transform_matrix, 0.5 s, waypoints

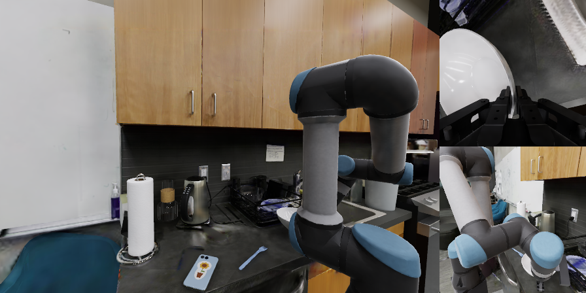R 202 -314 90, 42 29 -86, -71 -48 -51, 7. Camera 37 555 455, 64 -76 -6, -76 -64 1
matrix: 0.564 -0.708 0.425 0.202 -0.826 -0.483 0.291 -0.314 -0.001 -0.515 -0.857 0.090; gripper: 0.007

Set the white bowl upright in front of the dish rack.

matrix: 0.577 -0.703 0.416 0.195 -0.817 -0.493 0.300 -0.325 -0.006 -0.513 -0.858 0.067; gripper: 0.000
